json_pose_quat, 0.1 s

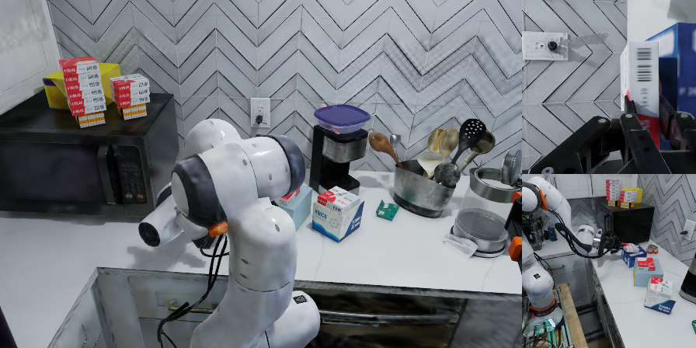R 566 111 134, 88 -41 -23, -24 4 -97, 24. Camera -502 21 835, 86 -5 -51, -5 -100 1
{"arm": {"position": [0.566, 0.111, 0.134], "rotation": [0.316, -0.442, 0.648, -0.534], "gripper": 0.024}}

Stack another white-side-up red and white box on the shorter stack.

{"arm": {"position": [0.555, 0.105, 0.177], "rotation": [0.309, -0.443, 0.649, -0.536], "gripper": 0.000}}
